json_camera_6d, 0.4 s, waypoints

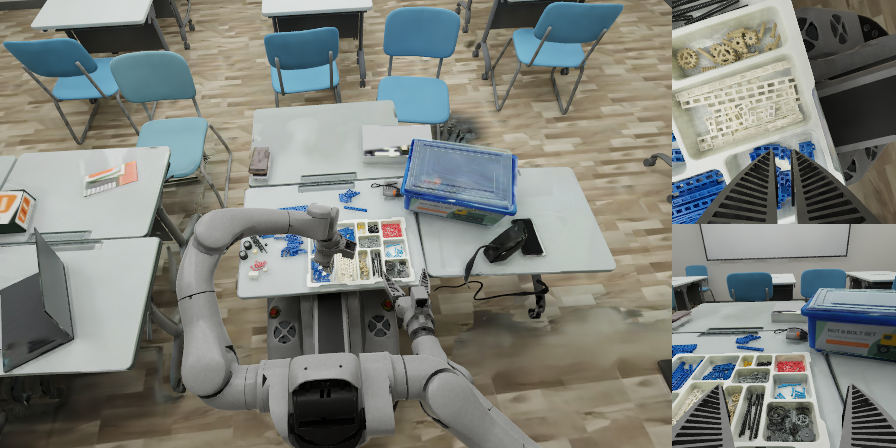R 219 158 1205, -6 -59 80, 100 -6 4, 119. L -22 160 1337, 3 54 84, -26 82 -51, 15. Camera 1271, -3 -53 -85
{"right": {"position": [0.219, 0.158, 1.205], "rotation": [-0.027, -0.804, -0.594, 0.998, -0.061, 0.036], "gripper": 0.119}, "left": {"position": [-0.022, 0.160, 1.337], "rotation": [0.966, 0.198, -0.166, -0.255, 0.821, -0.511], "gripper": 0.015}}

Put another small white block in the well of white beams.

{"right": {"position": [0.219, 0.158, 1.205], "rotation": [-0.027, -0.804, -0.594, 0.998, -0.061, 0.036], "gripper": 0.119}, "left": {"position": [-0.179, 0.153, 1.346], "rotation": [1.000, -0.003, -0.030, -0.014, 0.846, -0.534], "gripper": 0.016}}
